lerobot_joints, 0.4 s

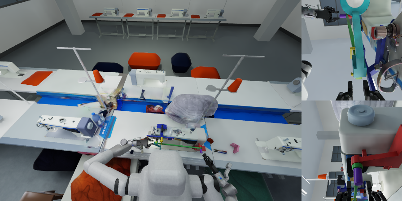R joints -68 19 38 -109 105 46 46, 205 -376 177, 92 40 1, 1 0 -100, 26. L joints -46 61 87 -93 104 39 59, 311 64 205, -5 -98 19, 100 -5 -1, 19. Camera -42 72 1210, 64 0 -77, -1 -100 -1
{"right_j1.pos": -67.8, "right_j2.pos": 19.4, "right_j3.pos": 38.3, "right_j4.pos": -109.3, "right_j5.pos": 105.3, "right_j6.pos": 46.1, "right_j7.pos": 46.4, "right_grip.pos": 38, "left_j1.pos": -46.2, "left_j2.pos": 61.3, "left_j3.pos": 86.5, "left_j4.pos": -92.9, "left_j5.pos": 103.7, "left_j6.pos": 39.0, "left_j7.pos": 58.8, "left_grip.pos": 27}

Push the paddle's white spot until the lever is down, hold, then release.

{"right_j1.pos": -67.8, "right_j2.pos": 19.4, "right_j3.pos": 38.3, "right_j4.pos": -109.3, "right_j5.pos": 105.3, "right_j6.pos": 46.1, "right_j7.pos": 46.4, "right_grip.pos": 37, "left_j1.pos": -46.2, "left_j2.pos": 62.2, "left_j3.pos": 86.3, "left_j4.pos": -92.6, "left_j5.pos": 102.7, "left_j6.pos": 39.3, "left_j7.pos": 60.0, "left_grip.pos": 27}
